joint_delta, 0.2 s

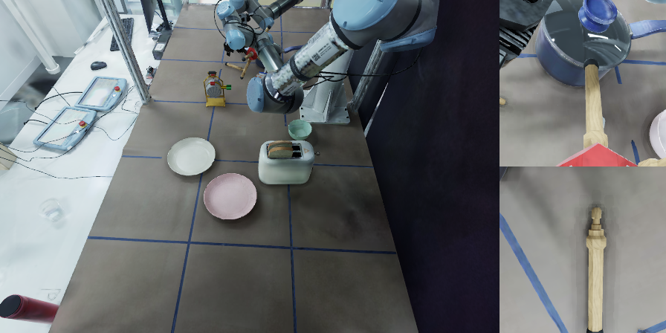R joints 46 -71 101 -84 109 261, 534 -353 102, 16 -8 -98, 46 89 0, 40. L joints -34 -157 -68 -103 -143 18, 393 -169 216, -39 -37 -84, -92 16 36, 65. Camera 371 1121 1008, 1 -57 -82, -100 -4 1

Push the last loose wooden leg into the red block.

R460493455562477534501 L500500500500500500460
